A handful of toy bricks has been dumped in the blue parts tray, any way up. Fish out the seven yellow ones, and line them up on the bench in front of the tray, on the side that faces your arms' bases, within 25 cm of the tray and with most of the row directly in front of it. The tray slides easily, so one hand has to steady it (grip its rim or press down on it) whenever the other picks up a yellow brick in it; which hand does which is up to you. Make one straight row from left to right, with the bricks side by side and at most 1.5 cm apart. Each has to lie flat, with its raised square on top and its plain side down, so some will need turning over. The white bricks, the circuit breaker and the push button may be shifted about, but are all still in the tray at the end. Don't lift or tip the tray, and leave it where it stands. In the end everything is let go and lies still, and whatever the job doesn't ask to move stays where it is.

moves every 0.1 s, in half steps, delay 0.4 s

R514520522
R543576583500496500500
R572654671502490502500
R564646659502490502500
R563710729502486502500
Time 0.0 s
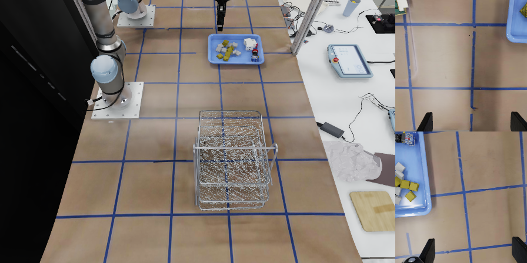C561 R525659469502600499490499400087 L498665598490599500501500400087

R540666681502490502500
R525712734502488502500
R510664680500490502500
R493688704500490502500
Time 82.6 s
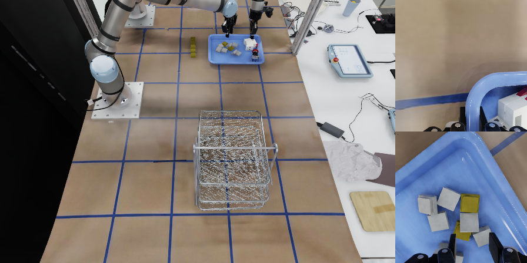C561 R547728544508599492557502582042 L586745560499597474499474403016

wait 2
R500512500496500492500
R500522498490500484500
R498534498484500474500
R498542498480500468500
R498546498478500468500
R498548496480500470500
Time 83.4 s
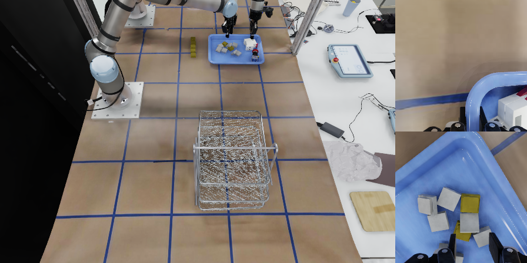C561 R547728544509599491557503582042 L586745560499597474499474403016

R502546494484500478500
R504546494488500484500
R508542492492500490500
R508540492496500494500
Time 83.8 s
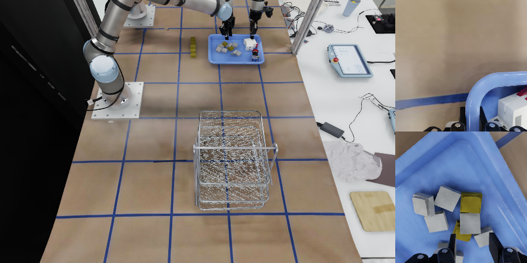C561 R547733544520597483557502582042 L586745560499597474499474403016

R508536492
R508534492
R508526492
R506520492
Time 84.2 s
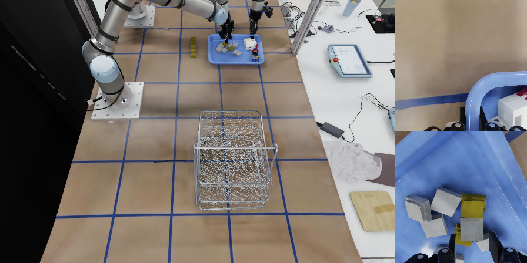C561 R547738543527594478557503582042 L586745560499597474499474403016

R504514494
R504510496
R502508496500500500475
R502506496500500500475
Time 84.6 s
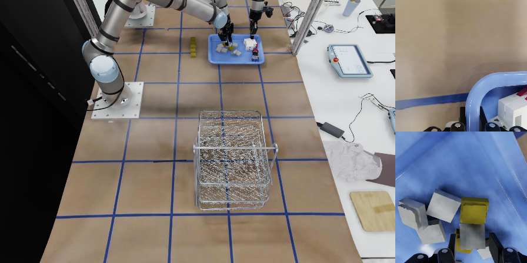C561 R548742543528593478557502582042 L586745560499597474499474403016

R502504496500500500475
R502504496
R500502498500500500487
R500502498500500500487
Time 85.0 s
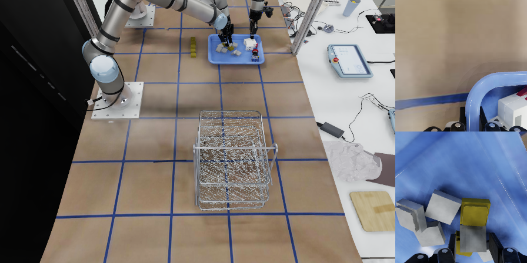C561 R548743543528593478557502582042 L586745560499597474499474403016

R500492498500500502487
R500480498
R498470498504502508490
R498460500510502514490
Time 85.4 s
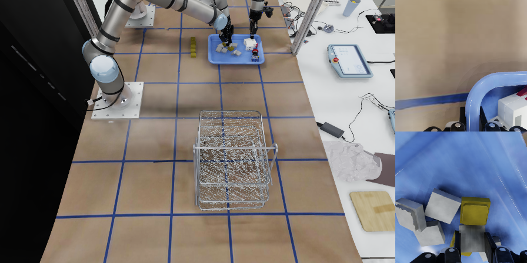C561 R549743542529593478557502582030 L586745560499597474499474403016

R500450504518502522490
R500446506526500530490
R500446506533500538490
R498446506535500542490
R500454506528500532490
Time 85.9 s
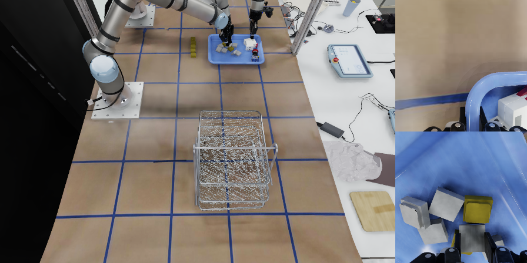C561 R548742542525594479557503582030 L586745560499597474499474403016

R500464504520500522490
R502474504512500512490
R502482504506500506490
R502486504
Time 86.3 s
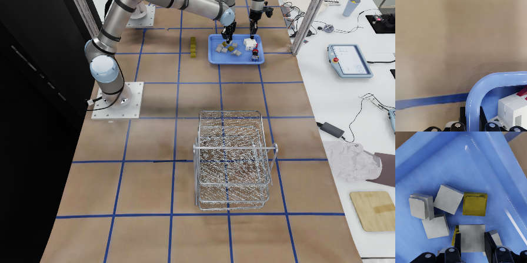C561 R548737542511599490557502582030 L586745560499597474499474403016

R502488504
R502490502
R502492502
R502496500
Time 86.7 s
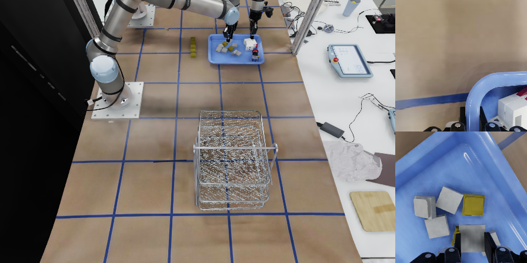C561 R548735542503600496557501582030 L586745560499597474499474403016

R500498500
hold
hold
hold
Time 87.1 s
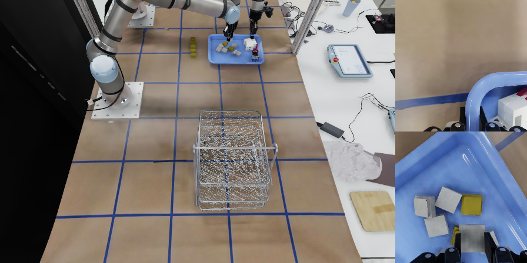C561 R548733543503600497557501582030 L586745560499597474499474403016

hold
R498504500
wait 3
R496504490
R494506478
R496506478
R496504468
R496506464
R496504470
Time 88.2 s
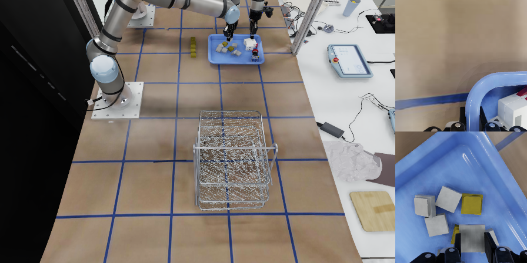C561 R548733542503600497557501582030 L586745560499597474499474403016

R496506466
R494506464
R496504470
R496506466
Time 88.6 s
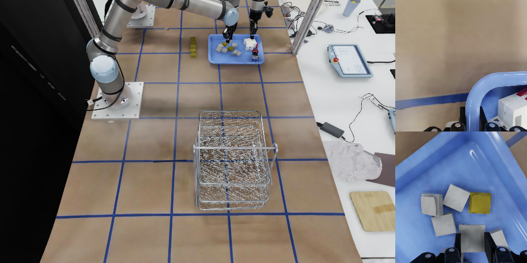C561 R547734539503600497557501582030 L586745560499597474499474403016

R493506462
R496504470
R496506466
R494506464
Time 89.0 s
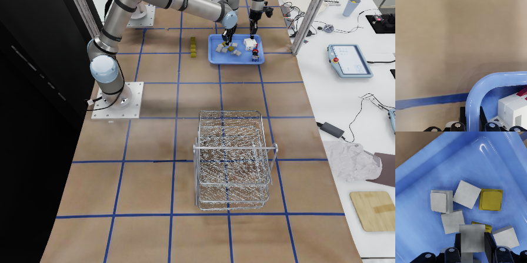C561 R546735536503600497557501582030 L586745560499597474499474403016

R496504470
R496506466
R493506462
R496504470
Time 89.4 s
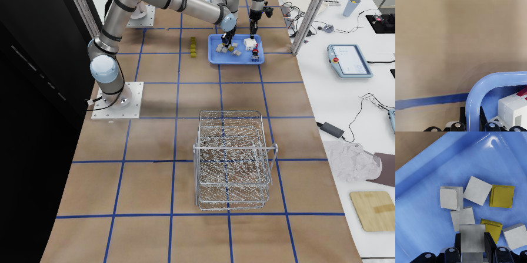C561 R545736532503600497557501582030 L586745560499597474499474403016

R496506466
R494506464
R496504470
R496506466
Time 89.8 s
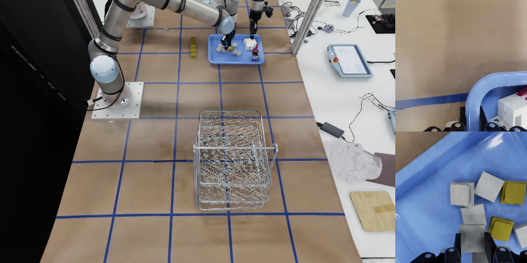C561 R544737528503600497557501582030 L586745560499597474499474403016

R493506462
R496506470
R496508468
R496510466
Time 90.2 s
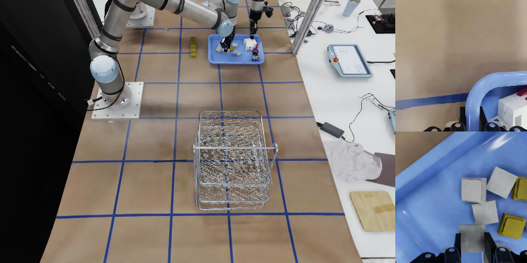C561 R543738524503600497557501582030 L586745560499597474499474403016

R496518472
R498524478
R500522484
R500520490
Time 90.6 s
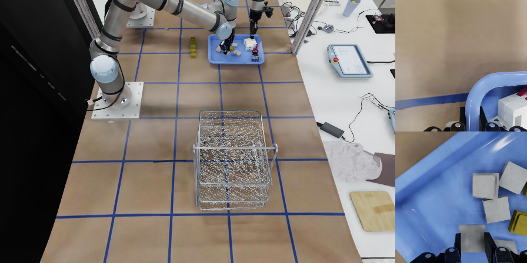C561 R542740520503600497557501582030 L586745560499597474499474403016

R500518494
R500514496
R500512498
R500508498500500500515
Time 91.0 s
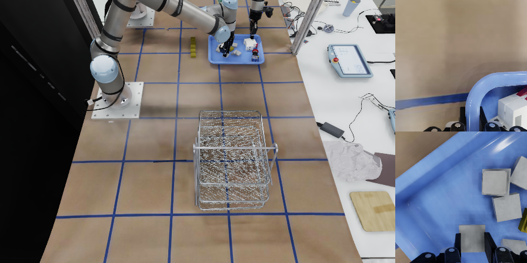C561 R542742518503600497557501582030 L586745560499597474499474403016

R502508498500500500515
R502506498500500500515
R502504498500500500515
R500492498500500500509
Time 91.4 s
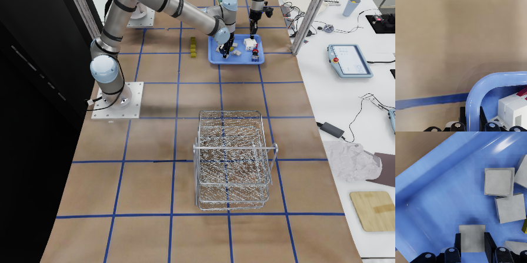C561 R542743517504600497557501582030 L586745560499597474499474403016

R500480498
R500480498
R500468498504518500500
R502460498506534500500
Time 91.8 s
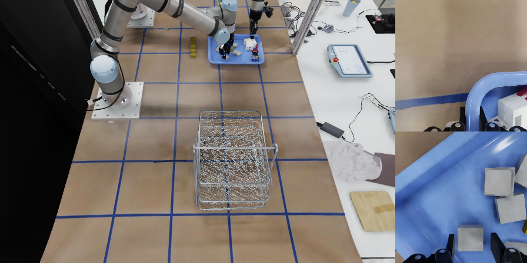C561 R542743517504600497557500582045 L586745560499597474499474403016

R504466498506534500500
R504460500506544500500
R504458500506550500500
R504464500506540500500
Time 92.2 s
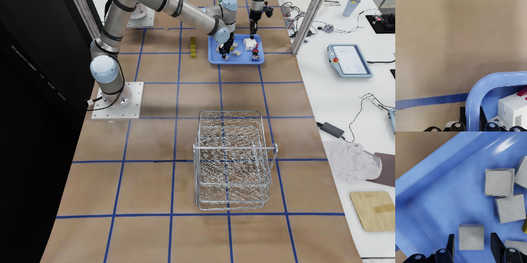C561 R541742517503600497559501581045 L586745560499597474499474403016

R504472500504530500500
R504482500502518500500
R504488500502510500500
R504492500
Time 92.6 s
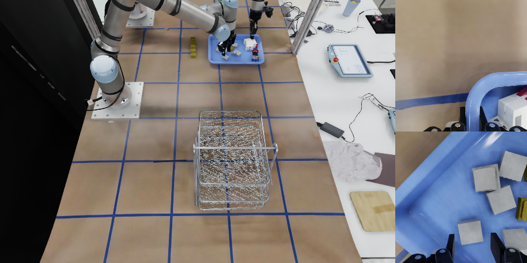C561 R541738517503600498570499572045 L586745560499597474499474403016

R502494500
R502494498
R502496498
hold
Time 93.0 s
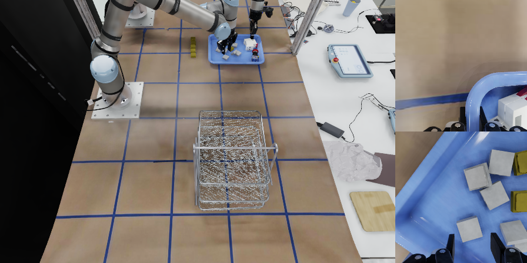C561 R541736517502600500578498562045 L586745560499597474499474403016

hold
hold
hold
hold
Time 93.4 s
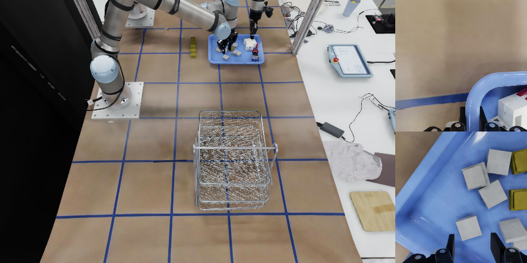C561 R542735517503600500579498561045 L586745560499597474499474403016

R500502502
R500500506500506500500
R500500512500514498500
R500500520502526498500
R500500530504538498500
R501498538504548498500
R501498546506558498500
R499498552508566498500
R499498558508572500500
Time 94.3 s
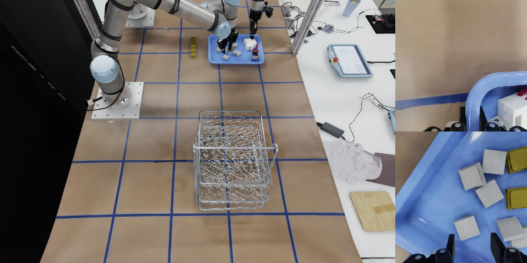C561 R542734518503600500582497557045 L586745560499597474499474403016

R499498562510578500500
R499496564510582500500
R497496568512584500500
R497496568512584500500
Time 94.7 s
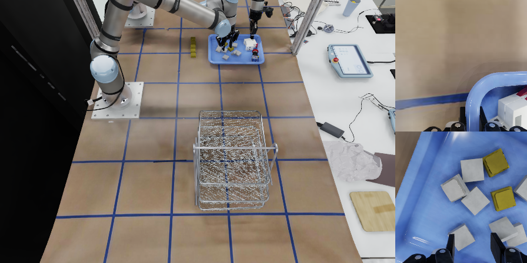C561 R542734523505600502593495537045 L586745560499597474499474403016

R497496568512584502500
R495496568512582502500
R495496566512580504500
R495496562512576504500
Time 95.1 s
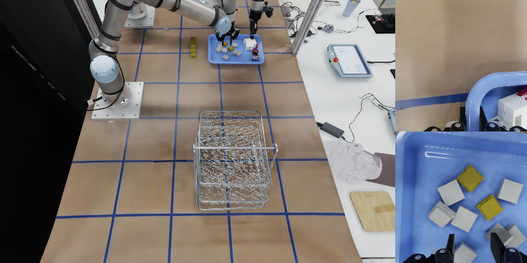C561 R542733530506600504600494504045 L586745560499597474499474403016

R495496558512570504500
R495498552510562504500
R495498544510552502500
R494500536508542502500
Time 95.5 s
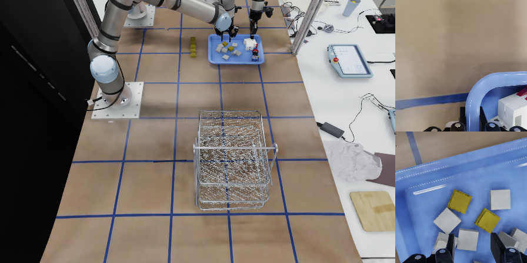C561 R542732538508599507595495470045 L586745560499597474499474403016

R494500526506530502500
R496502518504520502500
R496504512502512502500
R498504508500506502500
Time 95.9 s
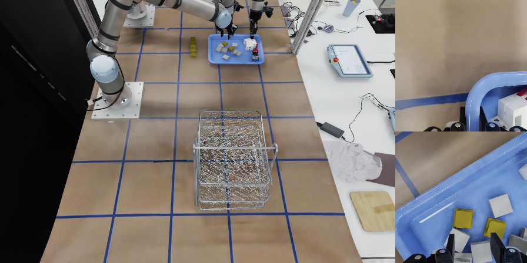C561 R542731544509599509584498445045 L586745560499597474499474403016

R498504504
R498504504
R498504502
R498504500
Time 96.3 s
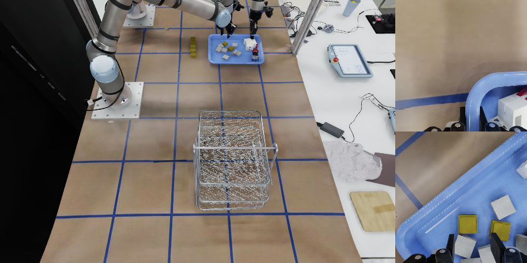C561 R542730546509599510578499437045 L586745560499597474499474403016

hold
hold
hold
hold
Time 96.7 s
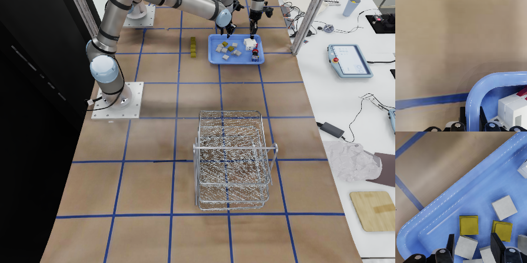C561 R541731547509599510577500436045 L586745560499597474499474403016

R500512500
R502524502
R504534504
R504542506
R504546506
R504548506
R504548506
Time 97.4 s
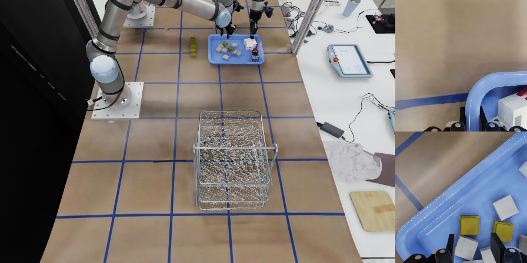C561 R541732547508599510577500437045 L586745560499597474499474403016

R504546506
R504544504
R502540504
R502536504
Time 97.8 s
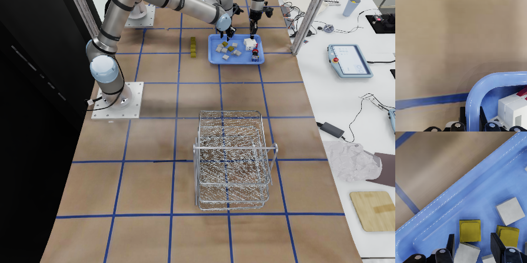C561 R542737548508599510577500437045 L586745560499597474499474403016

R502534504
R502526504
R502520502
R502514502
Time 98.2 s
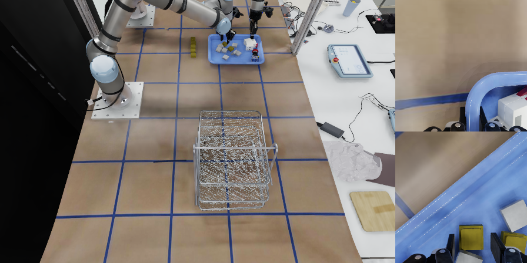C561 R542743548508599510577500437045 L586745560499597474499474403016

R500508502
R500506502502500500472
R500504502502500500472
R500502500502500502472
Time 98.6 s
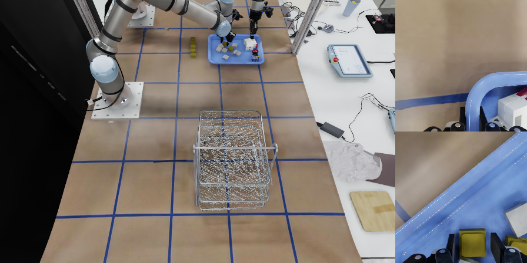C561 R543746548508599510577500437045 L586745560499597474499474403016

hold
R502500500500500500485
R502500498500500500487
R502490498500498500487
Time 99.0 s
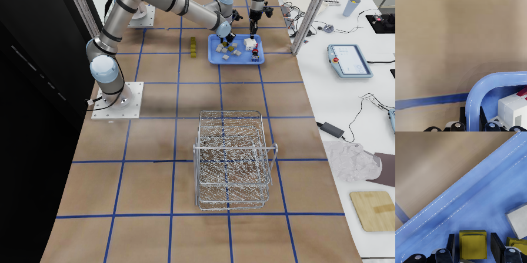C561 R543747549508599510577500437039 L586745560499597474499474403016

R502478498500498500487
R502468498500490500490
R500456500500482500490
R502448502500468498490
R502446502500456498490
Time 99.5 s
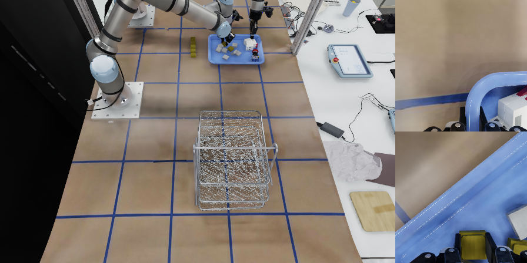C561 R542747549508599511578501437030 L586745560499597474499474403016

R502444502500448498490
R502444502500442498490
R502444502500440498490
R502444502500438498490
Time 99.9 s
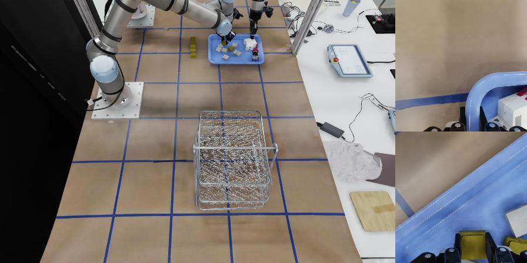C561 R542744548507599511582501443030 L586745560499597474499474403016

R502456502500452498490
R502468502500468498490
R502478502500482498490
R502484502500490498490
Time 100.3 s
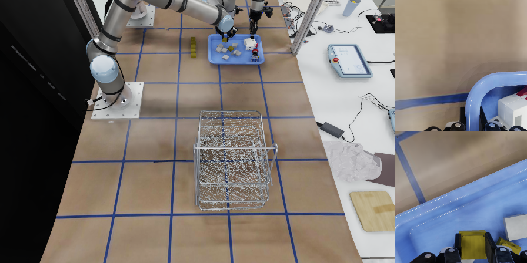C561 R542738548504599512593501463030 L586745560499597474499474403016

R502488502
R502488502
R502490502
R500494502
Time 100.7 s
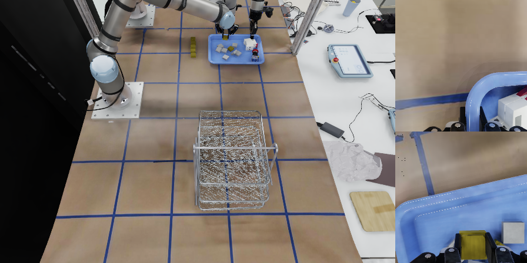C561 R542735549502599512598501478030 L586745560499597474499474403016

R500496500
hold
hold
hold
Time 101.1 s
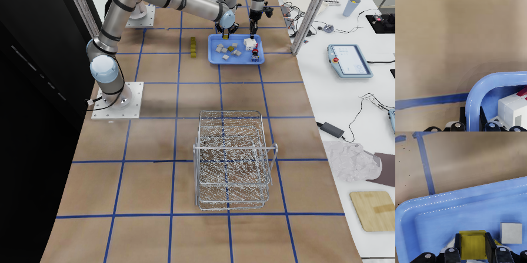C561 R542733549502599513598500480030 L586745560499597474499474403016

hold
R498504500
hold
hold
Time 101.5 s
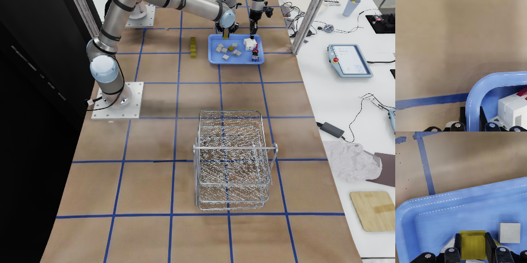C561 R543733549503599513598500480030 L586745560499597474499474403016

hold
R494502494
R476502480502496502490
R449504457502492502490
R417502431502488500490
R385504406502484500490
R352508386502480500490
R326514374502478500490
R308518371504476500490
R302522373504478500490
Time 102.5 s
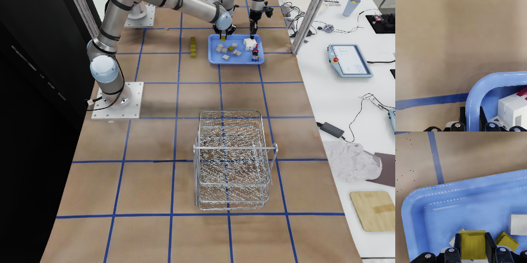C561 R537734544502599513599501483030 L586745560499597474499474403016

R308524385504480498490
R331522402504482498490
R371518428502486498490
R415512453502490500490
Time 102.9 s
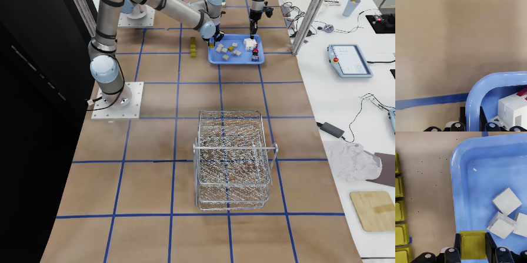C561 R517735530500599514600501492030 L586745560499597474499474403016

R452506473
R476502486
R490500494
R496500498
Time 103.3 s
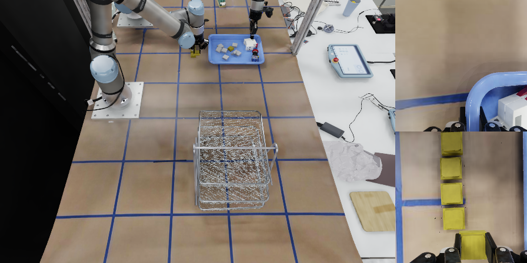C561 R496738518500599515600500499030 L586745560499597474499474403016

hold
hold
hold
hold
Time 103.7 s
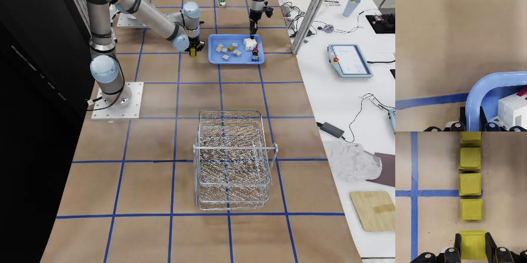C561 R492739516499599516600501501030 L586745560499597474499474403016

R502510500
R502520500
R502530500
R500540500
R498542500
R498544500
R498536500
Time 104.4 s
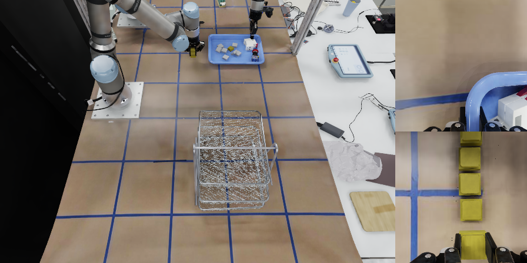C561 R492739516500599516600500501030 L586745560499597474499474403016

R498528500
R498520500
R498514500
R498512500
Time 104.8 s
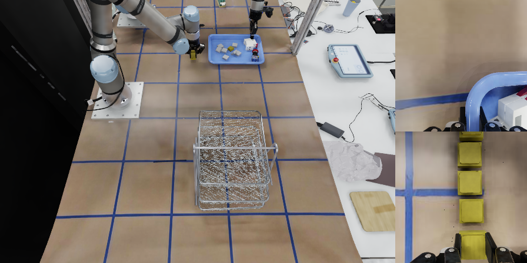C561 R492744516500599516600500501030 L586745560499597474499474403016

R498510500500500500514
R496508500500500500511
R496506500500500500511
R496506500500500500511
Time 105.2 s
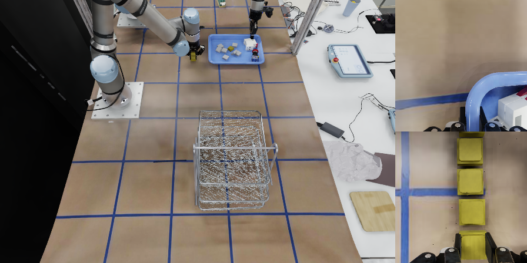C561 R492746516500599516600500501030 L586745560499597474499474403016

R498492500498500500506
R498480500
R498468498496518502500
R500456500494534502500
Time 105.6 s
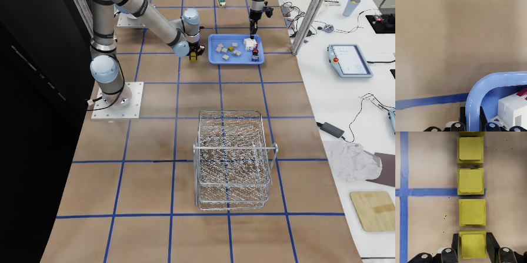C561 R492747516500599516600500501039 L586745560499597474499474403016

R500464500494532502500
R500462500492542504500
R500460500492548504500
R500468500492540502500
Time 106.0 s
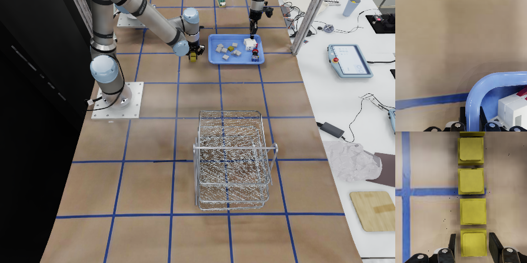C561 R492745515500599515600500499042 L586745560499597474499474403016

R500476500494528502500
R500484502496516500500
R500492502498508500500
R502494502
